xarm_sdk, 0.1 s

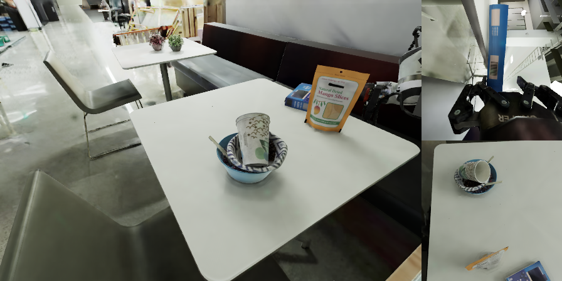R 631 -411 38, 78 62 -9, 7 6 100, 85. Camera 121 441 422, 71 -37 -60, -48 -88 -4
arm.set_servo_cartesian([631.5, -411.3, 38.2, 95.2, 0.4, 128.5])
arm.set_gripper_position(815)

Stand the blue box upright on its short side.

arm.set_servo_cartesian([643.2, -413.5, 35.1, 94.5, -0.1, 126.5])
arm.set_gripper_position(813)
